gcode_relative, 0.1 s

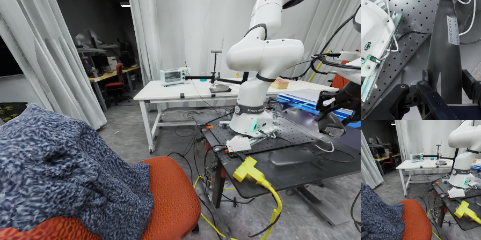R 120 -231 179, 22 33 -92, 64 -76 -12, 47. Camera -416 -478 390, 14 87 -48, 98 -19 -5

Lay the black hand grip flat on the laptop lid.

G91 G1 X9.6 Y5.3 Z0.5 A0.0 B0.0 C0.0 S7.3
